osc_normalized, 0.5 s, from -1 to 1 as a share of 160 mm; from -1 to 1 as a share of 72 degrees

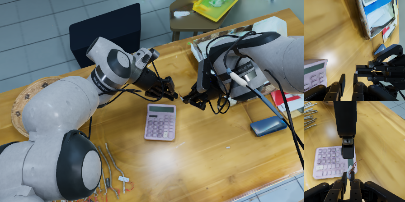R 524 -227 123, 32 56 -77, 87 -49 0, 12. L 549 -180 136, -38 -66 -65, -29 -58 76, 19. Camera 62 85 1039, 47 -18 -86, -35 -94 0

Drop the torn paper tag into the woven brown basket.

[0.000, -0.001, 0.001, -0.004, 0.000, -0.004, 1.00, 0.000, 0.005, -0.003, 0.002, 0.001, 0.000, 0.56]
